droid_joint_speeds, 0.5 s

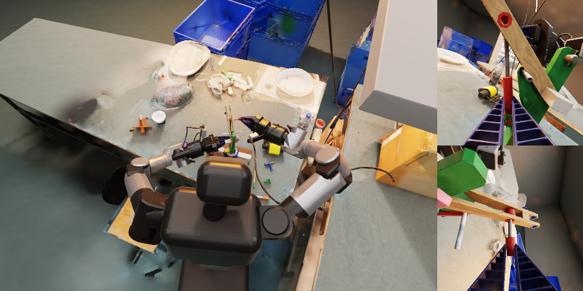R joints 73 -147 -54 -94 116 39 47, 528 -95 252, 46 86 -21, 29 8 95, 13. L joints -53 42 -71 -69 31 -47 33, 472 -45 159, 37 -90 22, -86 -24 45, 13. Camera -172 -22 1221, 49 3 -87, 8 -100 1

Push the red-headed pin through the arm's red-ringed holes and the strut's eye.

[-0.01, 0.02, -0.05, -0.09, -0.07, -0.10, -0.12, 1.00, -0.01, 0.01, -0.01, 0.00, -0.01, -0.01, -0.01, 1.00]
